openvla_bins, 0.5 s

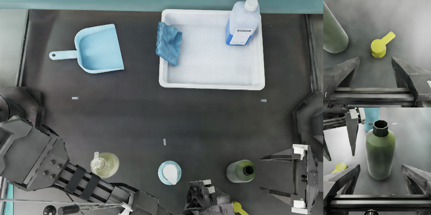R 248 160 692, -90 -1 43, 13 -96 25, 64. L 159 252 724, 74 5 67, 14 96 -23, 50. Camera 803, -1 -26 -97

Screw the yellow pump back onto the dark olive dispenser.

128 128 128 128 128 128 255 129 128 132 127 131 121 195
